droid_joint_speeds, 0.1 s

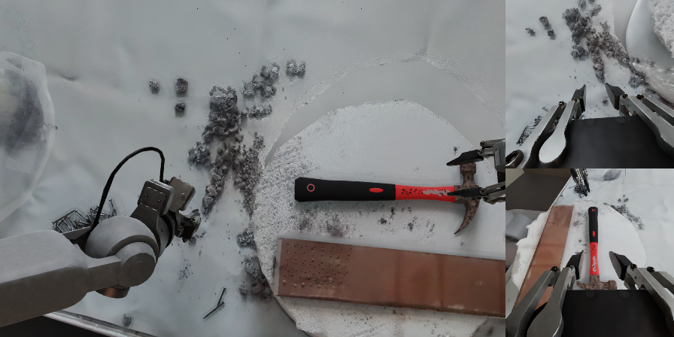R joints -8 48 -36 43 26 22 -83, 504 -232 206, -12 69 -71, 98 17 0, 49. L joints 33 -37 50 -102 -82 20 -39, 394 193 73, 42 -10 -90, -25 -97 -1, 36. Camera 148 19 1288, 27 6 -96, 21 -98 0

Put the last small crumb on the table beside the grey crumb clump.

[0.00, 0.00, 0.00, 0.00, 0.00, 0.00, 0.00, 0.50, 0.18, -0.16, 0.12, 0.21, 0.22, -0.27, 0.03, 0.64]
